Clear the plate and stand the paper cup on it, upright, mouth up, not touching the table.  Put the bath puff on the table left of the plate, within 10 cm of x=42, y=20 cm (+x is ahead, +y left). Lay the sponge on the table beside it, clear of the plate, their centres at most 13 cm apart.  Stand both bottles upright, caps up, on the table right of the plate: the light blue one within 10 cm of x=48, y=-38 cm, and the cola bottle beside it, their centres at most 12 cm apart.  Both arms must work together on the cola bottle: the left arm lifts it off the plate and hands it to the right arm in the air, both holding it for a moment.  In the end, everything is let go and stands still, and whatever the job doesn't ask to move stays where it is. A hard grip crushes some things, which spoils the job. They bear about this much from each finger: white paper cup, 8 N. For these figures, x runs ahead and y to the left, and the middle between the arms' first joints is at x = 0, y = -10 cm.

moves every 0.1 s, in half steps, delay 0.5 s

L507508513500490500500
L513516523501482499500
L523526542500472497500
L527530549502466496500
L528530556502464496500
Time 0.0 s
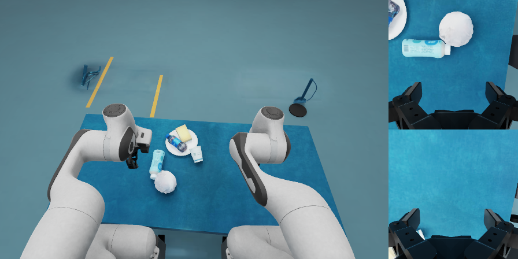C555 R560710353499600499498499400085e559624235 L437706355499600502495502400085e434624236

L529532555502464496500
L528530553502464496500
L528530553503462497500
L529530552503462497500
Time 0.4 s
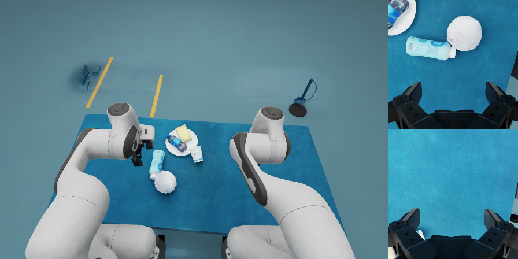C555 R560710353499600499498499400085e559624235 L440710360500600503511503401085e435622241

L529532552500464497500
L529532555502464496500
L528532556502464496500
L529532552502464496500
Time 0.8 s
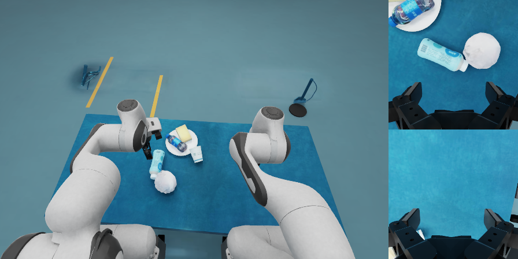C555 R560710353499600499498499400085e559624235 L446717371502600504537503407085e438618255

L528532551500462497500
L529530555502462496500
L526530555503464497500
L526532555503464497500
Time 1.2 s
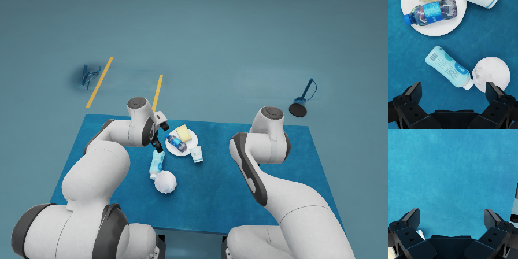C555 R560710353499600499498499400085e559624235 L452723381503600506561503421085e439616268

L525534553501464499500
L528532553500464497500
L526530555501462499500
L526530555503462497500
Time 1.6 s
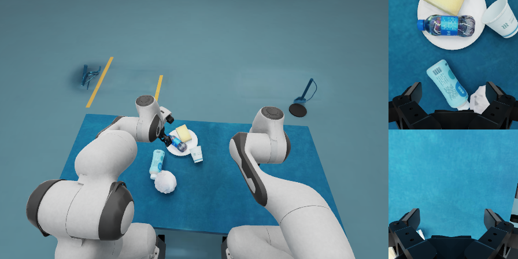C555 R560710353499600499498499400085e559624235 L458730392504600508581501441085e439617281

L528532553503464497500
L528534553502464496500
L526532555501464499500
L526532555501464499500
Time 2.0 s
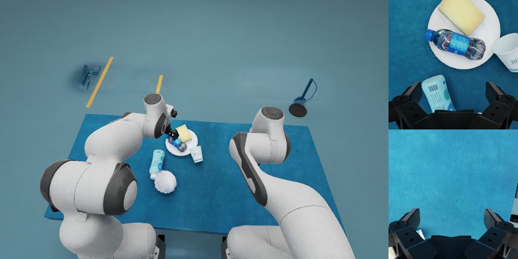C555 R560710353499600499498499400085e559624235 L463736401504599510592500462085e439619292

L528532553501462499500
L525532553503464497500
L524528549501468499500
L516520535501478499500
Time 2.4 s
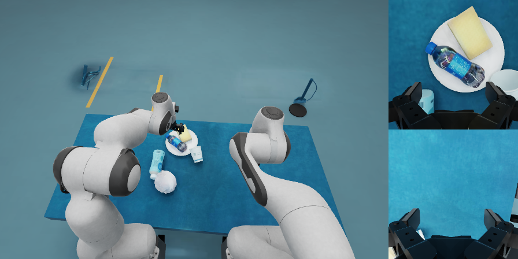C555 R560710353499600499498499400085e559624235 L469743413504599512600497492085e439624306

L512514527500482500500
L508512523501484499500
L510514523500486500500
L511514520500488500500
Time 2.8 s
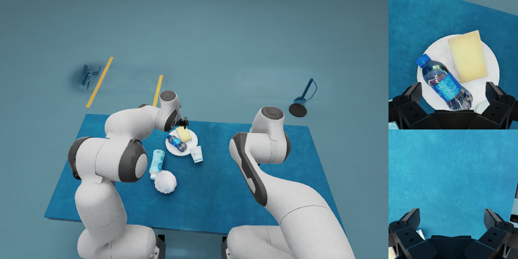C555 R560710353499600499498499400085e559624235 L475749423502599514598495519085e441630316

L507510516500490500500
L505506514500490500500
L504508513500492500500
L507508513500492500500
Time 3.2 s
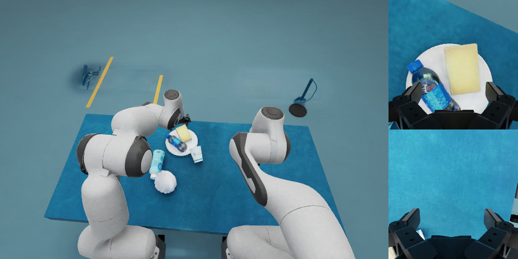C555 R560710353499600499498499400085e559624235 L477752428502599515595494531085e443634321

L507510513500492500500
L503506509
L500502506
hold
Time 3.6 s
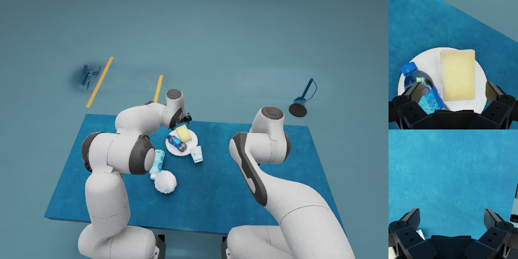C555 R560710353499600499498499400085e559624235 L479754431501599515592493538085e444636324

hold
hold
hold
L501526507
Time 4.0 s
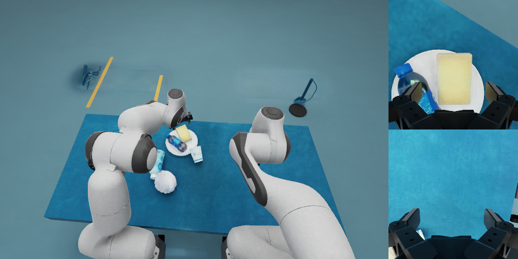C555 R560710353499600499498499400085e559624235 L480756433501599515590493542085e445638326

L504552516500498503500
L505574520
L505574517
L500556511
L498546510
L500530508
L503520506
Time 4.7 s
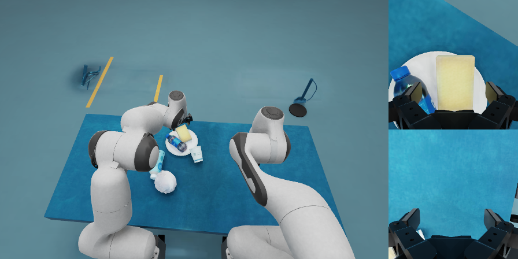C555 R560710353499600499498499400085e559624235 L480762435500599515590494543085e446641329

L500506503500500500460
L500502503500500500460
L500500503500500500462
L500502500500500500472
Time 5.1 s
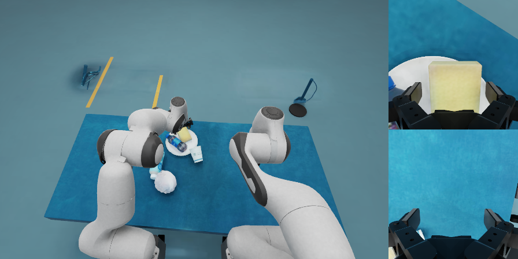C555 R560710353499600499498499400085e559624235 L480774437499599515590494543085e448648335

L500502500500500500481
L500502500500500500487
L500502500500500500487
L500502500500500500487
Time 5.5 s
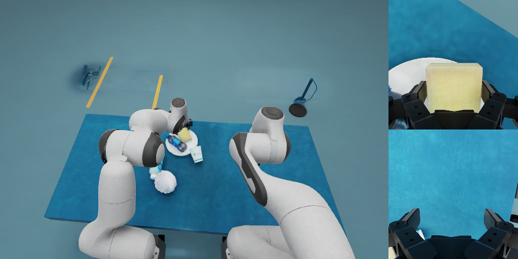C555 R560710353499600499498499400085e559624235 L480776437499599515590494543066e448649336

L500480500
L500458500
L499430499
L502418496
L502434496
L502452496
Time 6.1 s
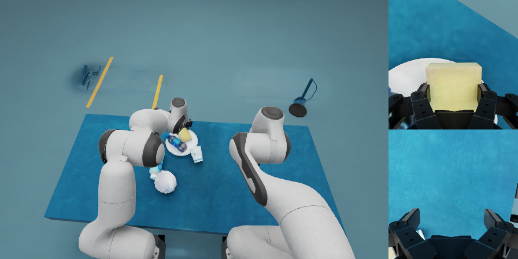C555 R560710353499600499498499400085e559624235 L480775437499599515590494543055e448649335

L500478497
L500490497
hold
hold
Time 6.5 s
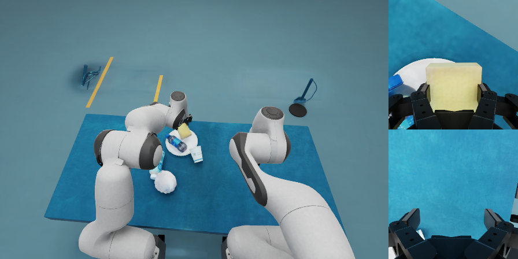C555 R560710353499600499498499400085e559624235 L480763438499599515590494543055e447644331

hold
hold
hold
hold
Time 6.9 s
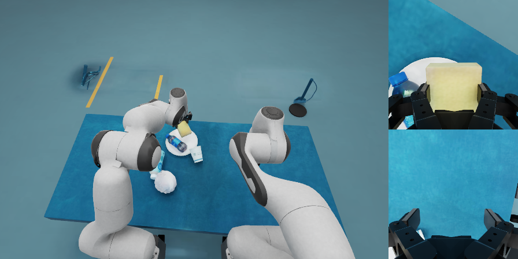C555 R560710353499600499498499400085e559624235 L480759437499599515590495543055e447641329

hold
hold
hold
R476510503501492499500 L497476497
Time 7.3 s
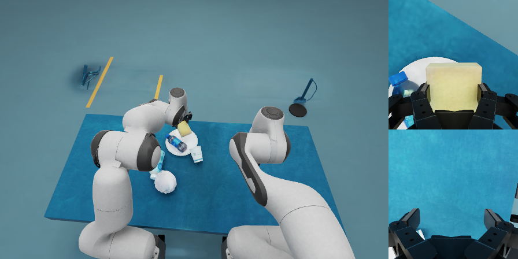C555 R560710353499600499498499400085e559624235 L480758437499599515590494543055e447641329

R453518508501482499500 L493452496
R432528512501476499500 L468452480497506500490
R433528513501476499500 L446474468497508500490
R434526515503478497500 L433494464497508500490
R460516507501488499500 L465494480
R459518508501486499500 L472494479500506500490
R452520510501480499500 L459504473497508500490
R427528513501476499500 L429508462497508500490
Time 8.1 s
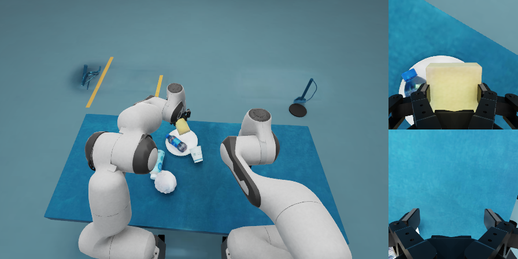C555 R551713354500600500511500401085e560623237 L477750435499599514591495541055e445637325

R453520508501486499500 L454500480
R461514511503486500500 L467502479500506500490
R452518510501480499500 L461508473497510500490
R429528512501476499500 L433510464497510500490
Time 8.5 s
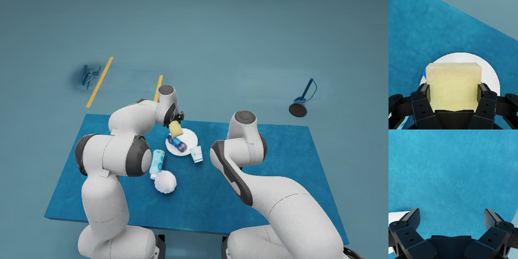C555 R541717356501600502524501403085e561622241 L468749429500599512593496536055e441633320

R453520511500486500500 L454504480
R461514511501486499500 L467504479500504500490
R452516510501480499500 L460508474499508501490
R426528511503476497500 L433510464499508501490
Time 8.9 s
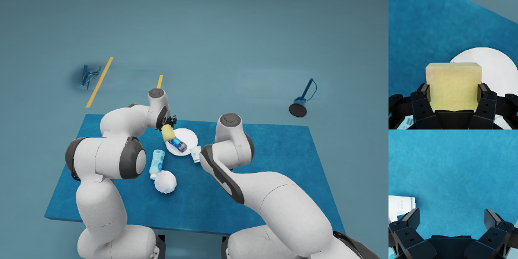C555 R530721358502600503537502407085e561620247 L457750424500599511595496531055e438630316

R456520511501486499500 L454504480
R463516513501486499500 L465504480499506499490
R453516511503480497500 L458506476497510500490
R427528513503476497500 L433510464496508501490
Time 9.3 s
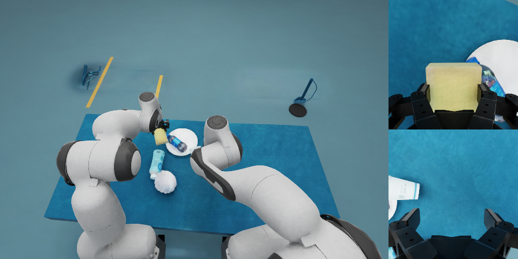C555 R520725360503600505550503413085e559618254 L448752418501600509597497526055e435628313

R454520510500486497500 L455506479
R463514513500486497500 L468504480500506500490
R451516512503480497500 L458506476500510500490
R426530511503476497500 L431510464497508500490
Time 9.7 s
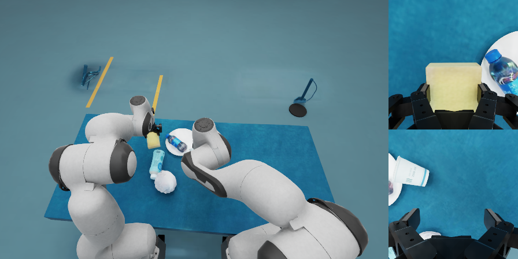C555 R511728361503600506559503419085e557617260 L439753414501600508598497522055e433626310

R456522508501486499500 L455506479
R463516513501486499500 L467506482500506500490
R451514512503480497500 L458508476499510501490
R426528511503476497500 L431512464499508501490
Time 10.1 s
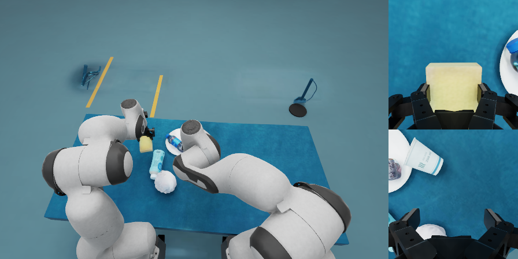C555 R498733363504600508572503430085e553616269 L428755407501600506599498516055e431625308

R454522510500488497500 L455506479
R461516514501488499500 L468510483500506500490
R451516512503480497500 L460516477497508500490
R426528511503474497500 L433524466497508500490
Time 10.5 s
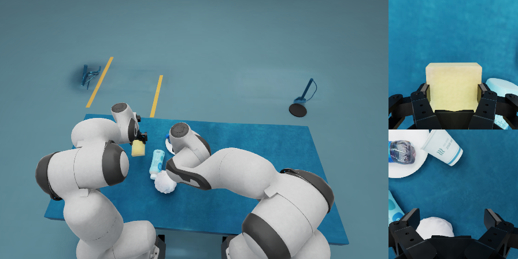C555 R488737365504599510581503441085e549617278 L418756402501600504599499511056e429624306

R456522508500486497500 L455516481
R461516514501488499500 L476522489500504500490
R451516512503480497500 L474532486499506501490
R427528513503474497500 L451544477499506501490
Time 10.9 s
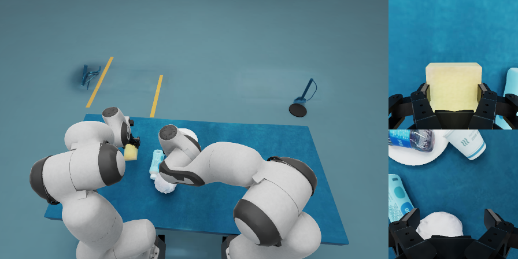C555 R477741367504599512588503452085e545619286 L408758396501600503600499506056e427623304

R454522510501486499500 L465526486
R464514514501488499500 L485524495
R460512510501484499500 L494526500501504501490
R447520508501482499500 L485538495
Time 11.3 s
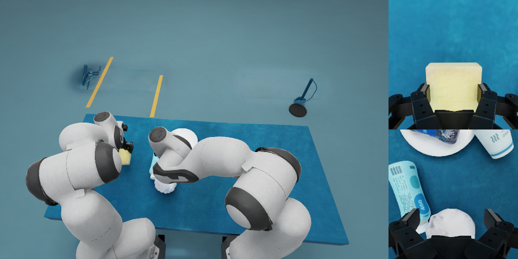C555 R466745369503599514593502464085e541622294 L400762391501600501600499502056e424624305

R460520510500486497500 L483530497
R484508509501494499500 L492512500
R484504507501494499500 L497512503
R481508504501492499500 L497518503
